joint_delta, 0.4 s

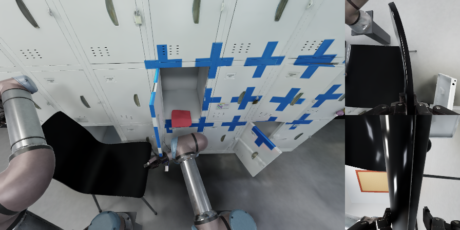R joints 105 -12 86 -249 15 -95, 348 199 -6, -50 86 3, 0 3 -100, 51. L joints 127 -75 62 -63 -98 41, 365 691 396, -11 -25 -96, 3 97 -26, 11. Camera -51 -15 982, 68 1 -73, -1 -100 -2

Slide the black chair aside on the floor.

R460491530467541511460 L470454552482493470489
